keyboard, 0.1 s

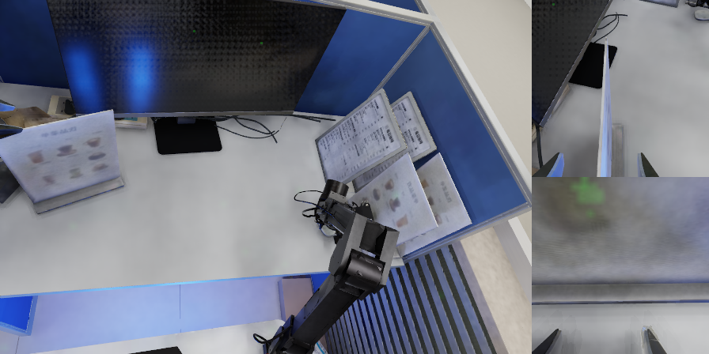R 523 842 385, 75 66 10, 14 -1 -99, 49. L -286 532 365, 73 51 46, 52 2 -85, 45. Camera 878, 25 82 51, 96 -30 0

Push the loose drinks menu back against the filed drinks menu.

R> d5 f4 w1
